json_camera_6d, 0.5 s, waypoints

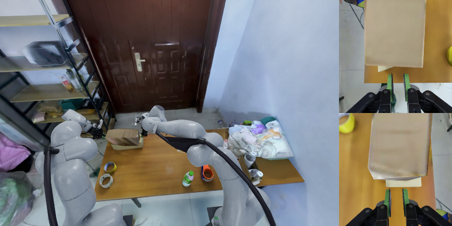R -235 189 1173, -49 66 57, -10 -69 72, 23. L -560 203 1165, 48 59 64, 11 69 -72, 21. Camera 1118, -1 -70 -71
{"right": {"position": [-0.235, 0.189, 1.173], "rotation": [-0.868, -0.291, -0.402, -0.099, -0.691, 0.716], "gripper": 0.023}, "left": {"position": [-0.560, 0.203, 1.165], "rotation": [0.870, -0.414, -0.268, 0.107, 0.690, -0.716], "gripper": 0.021}}

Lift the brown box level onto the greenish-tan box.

{"right": {"position": [-0.225, 0.171, 1.167], "rotation": [-0.869, -0.278, -0.408, -0.104, -0.705, 0.701], "gripper": 0.023}, "left": {"position": [-0.568, 0.194, 1.151], "rotation": [0.857, -0.413, -0.307, 0.089, 0.706, -0.702], "gripper": 0.021}}
